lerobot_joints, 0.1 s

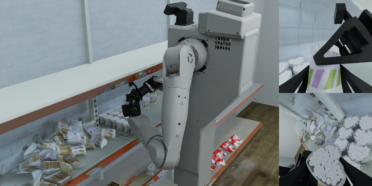R joints -9 -43 38 118 -88 -34 -9, 461 -7 176, 37 83 -42, 44 -56 -70, 49. L joints -14 29 -29 -116 24 -1 7, 446 -1 159, 73 -68 0, -68 -72 13, 58. Camera -678 1473 913, 54 -77 -34, -81 -58 0
{"right_j1.pos": -8.8, "right_j2.pos": -43.1, "right_j3.pos": 37.8, "right_j4.pos": 117.8, "right_j5.pos": -88.4, "right_j6.pos": -34.5, "right_j7.pos": -9.2, "right_grip.pos": 55, "left_j1.pos": -14.2, "left_j2.pos": 28.9, "left_j3.pos": -28.9, "left_j4.pos": -115.7, "left_j5.pos": 24.4, "left_j6.pos": -0.6, "left_j7.pos": 6.8, "left_grip.pos": 65}

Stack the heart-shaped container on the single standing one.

{"right_j1.pos": -8.9, "right_j2.pos": -43.3, "right_j3.pos": 37.8, "right_j4.pos": 117.6, "right_j5.pos": -88.3, "right_j6.pos": -34.5, "right_j7.pos": -8.9, "right_grip.pos": 49, "left_j1.pos": -14.6, "left_j2.pos": 29.3, "left_j3.pos": -28.7, "left_j4.pos": -116.0, "left_j5.pos": 24.5, "left_j6.pos": -0.8, "left_j7.pos": 6.8, "left_grip.pos": 86}
